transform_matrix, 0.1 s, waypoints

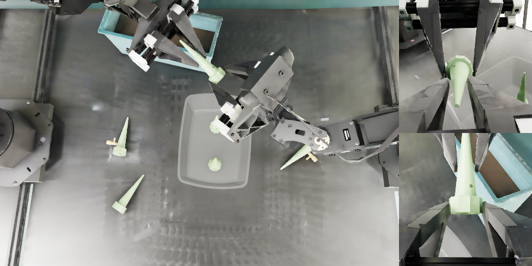R 84 -19 201, 62 68 -38, 77 -63 11, 29. L 117 23 216, -61 -78 -15, -78 62 -10, 15. Camera -133 1 686, 23 4 -97, 2 -100 -3
right matrix: 0.164 0.766 0.622 0.084 0.364 -0.633 0.683 -0.019 0.917 0.114 -0.382 0.201; gripper: 0.029
left matrix: -0.173 -0.777 -0.605 0.117 -0.061 0.621 -0.781 0.023 0.983 -0.098 -0.154 0.216; gripper: 0.015

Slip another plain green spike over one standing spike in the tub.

right matrix: 0.163 0.762 0.627 0.084 0.365 -0.637 0.679 -0.018 0.917 0.118 -0.382 0.201; gripper: 0.000
left matrix: -0.166 -0.775 -0.609 0.117 -0.059 0.624 -0.779 0.023 0.984 -0.094 -0.149 0.216; gripper: 0.000
